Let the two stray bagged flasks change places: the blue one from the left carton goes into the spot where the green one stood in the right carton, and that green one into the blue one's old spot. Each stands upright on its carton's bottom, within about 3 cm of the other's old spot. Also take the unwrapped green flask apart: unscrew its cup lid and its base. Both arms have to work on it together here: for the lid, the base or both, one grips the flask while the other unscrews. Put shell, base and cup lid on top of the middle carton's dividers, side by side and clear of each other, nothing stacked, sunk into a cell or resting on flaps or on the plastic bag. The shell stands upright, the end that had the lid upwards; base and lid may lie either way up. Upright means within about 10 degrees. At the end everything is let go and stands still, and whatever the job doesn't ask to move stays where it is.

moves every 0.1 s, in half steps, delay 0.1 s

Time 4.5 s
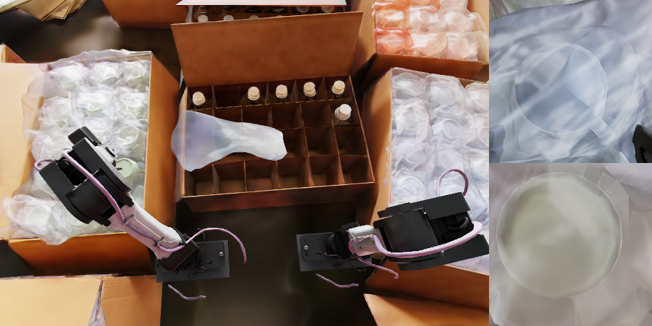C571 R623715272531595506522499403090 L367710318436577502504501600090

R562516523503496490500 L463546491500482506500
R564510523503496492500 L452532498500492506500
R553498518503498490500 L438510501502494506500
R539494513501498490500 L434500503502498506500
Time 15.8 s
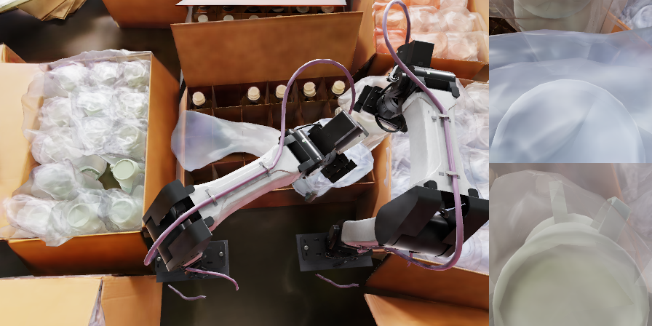C571 R586656342518594530587499450083 L555658315551579535556500417083

L506464500505500490490
L506464500507500491490
L506466502505500490490
L506466502505500490490
L506466502505500490490
L506466502505500490490
R496514498 L511478507507500489490
R491526493 L517490511507500485490
R491534491 L519500514509500485490
R491530493 L517504511507500487490
R494520502506498498490 L515502511507500487490
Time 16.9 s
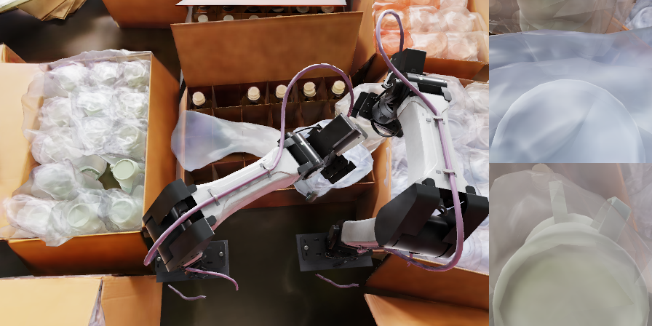C571 R585664339518595527587498450083 L556662316552577536556500417083

R495516508508498499490 L515502511507500489490
R497516508508498499490 L515506509505500488490
R497516508506498498490 L513508509505500490490
R497514508 L513500509505500490490
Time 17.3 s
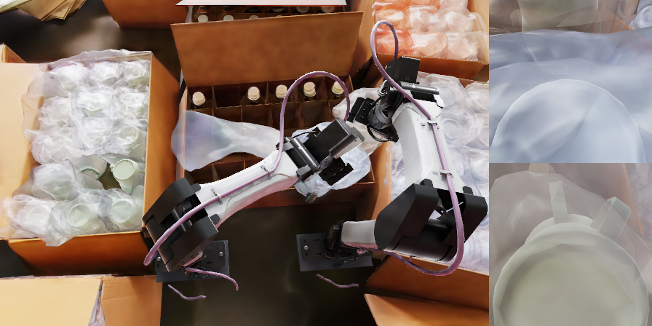C571 R585666339518594529587498450083 L556665316553576536556500417083

R497514510 L513494509505500492490
R497514510 L511494509505500492490
R495512508 L513494509505500492490
R495512508500498500514 L513494509505500492514
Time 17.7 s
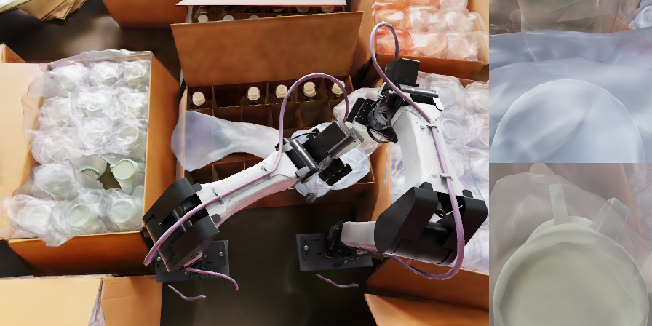C571 R586666339519593530587498450083 L556665316554576536556500417083

R494512505500498500507 L513494509505500492507
R494512505500498502507 L511494509503500492506
R492514497 L504502502
R490516495494498503500 L496512496
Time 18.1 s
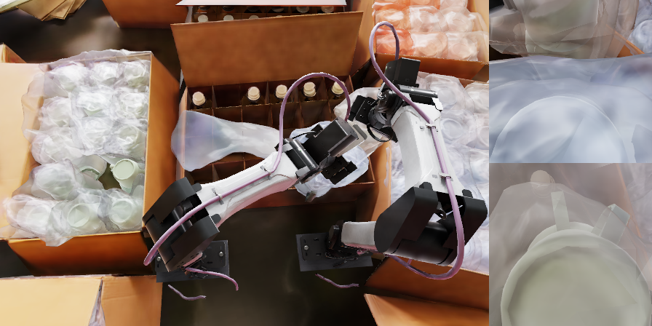C571 R586666341521592533586499450089 L558662318558571540556500417089

R489516493494498503500 L493516493496502504500
R489516493494498503500 L493518493496502506500
R489518491492496503500 L491518493494502505500
R487494489492496505500 L487500489493502507500
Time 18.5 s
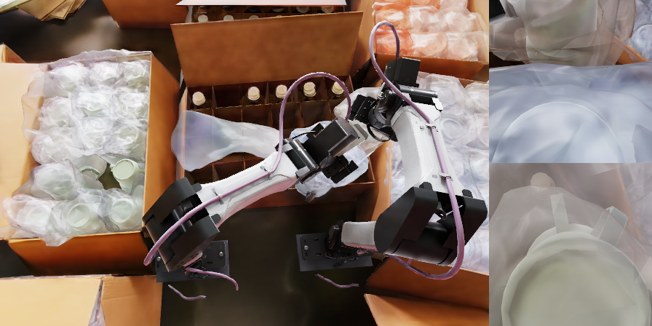C571 R586665341521592533586499449089 L559662318558571540556500417089

R485468487492496505500 L481480486493500507500
R484418481492496505500 L477452482493502507500
R482378474492498505500 L472426480494500505500
R517388445490506505500 L471414482494502505500
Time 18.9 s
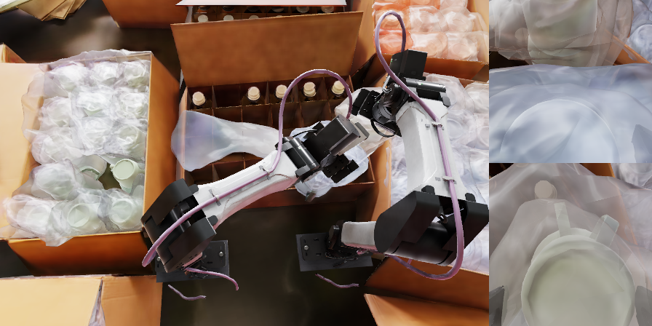C571 R587653343522590537586500449089 L558656318559570540556500417089

R547422414484516505500 L471422482493502507500
R590472381477526506500 L479446492491504511500
R615490371479530508500 L484470499489504515500
R623492374485530507500 L497490516487506517500
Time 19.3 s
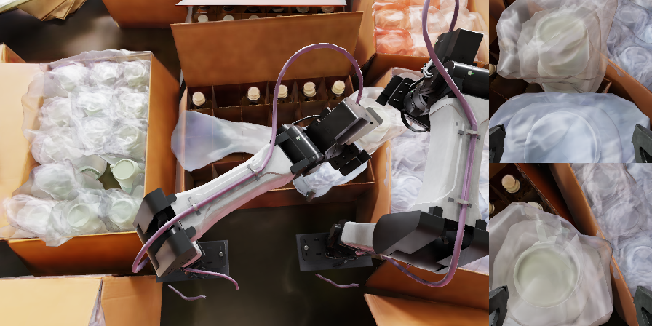C571 R602640331529590533576499435089 L559639317563566541555500416089

R620486385491526507500 L509510533487508517500
R608484401496520506500 L522536546486510521500
R601484414498518506500 L528548548484514521500
R571496440497510510500 L534544551486516519500
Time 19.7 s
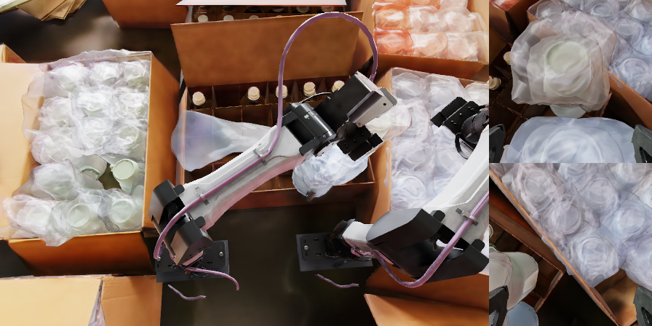C571 R628634310541588525557497418089 L565634327564567538551501414089

R549508462495502514500 L534538551487516515500
R517518485495494516500 L529536542487514515500
R496520498495492516500 L521538532487512515500
R486520503497490516500 L507544513487510517500
